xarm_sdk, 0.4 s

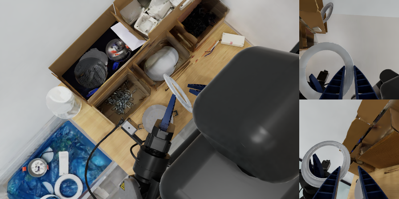R 171 -113 127, 83 54 11, 35 -36 -87, 38. L 186 -37 238, 38 -87 32, -8 31 95, 18. Camera 131 118 1226, 10 -11 -99, -73 -68 0
right.set_servo_cartesian([171.2, -113.2, 127.0, -82.8, -29.1, -60.3])
right.set_gripper_position(319)
left.set_servo_cartesian([185.9, -37.2, 237.9, 71.4, 3.1, 22.5])
left.set_gripper_position(153)

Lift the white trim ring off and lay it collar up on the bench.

right.set_servo_cartesian([204.4, -87.7, 135.8, -82.3, -29.0, -60.4])
right.set_gripper_position(329)
left.set_gripper_position(0)
